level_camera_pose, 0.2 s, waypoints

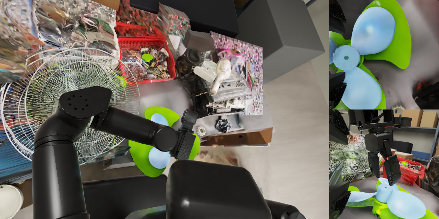R 342 732 6, -48 17 86, 26 97 -4, 68. L 319 811 173, 15 95 28, 95 -6 -30, 68. Camera 923, 33 88 33, 94 -35 0
R586683252452517586526597496068 L580703293515595528595494470068

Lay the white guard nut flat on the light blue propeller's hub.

R586683252452517586525597495068 L568682302537591520591468475068
